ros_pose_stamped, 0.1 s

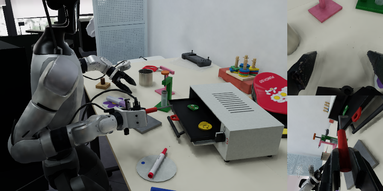R 232 -69 103, 89 43 -14, 4 -37 -93, 15. L 305 293 32, 69 -43 -58, -53 -84 -1, 83. Camera -17 -776 510, 30 85 -42, 94 -33 0
right_pose: {position: {x: 0.2323, y: -0.0691, z: 0.1029}, orientation: {x: -0.700, y: 0.280, z: -0.441, w: 0.486}}
right_gripper: {position: 0.0149}
left_pose: {position: {x: 0.3053, y: 0.2925, z: 0.0319}, orientation: {x: 0.855, y: -0.249, z: 0.438, w: 0.125}}
left_gripper: {position: 0.0826}

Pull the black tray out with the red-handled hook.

right_pose: {position: {x: 0.2303, y: -0.0691, z: 0.1021}, orientation: {x: -0.704, y: 0.279, z: -0.440, w: 0.483}}
right_gripper: {position: 0.0000}
left_pose: {position: {x: 0.3053, y: 0.2925, z: 0.0320}, orientation: {x: 0.855, y: -0.249, z: 0.438, w: 0.125}}
